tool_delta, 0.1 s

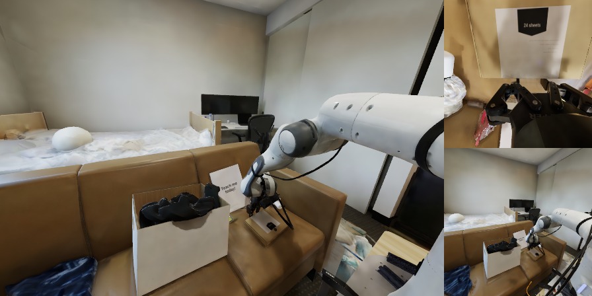R 211 679 780, -4 100 5, -79 0 -61, 61. Camera 736, 0 29 96, 100 -1 0

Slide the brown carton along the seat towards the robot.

R492502483500499500497
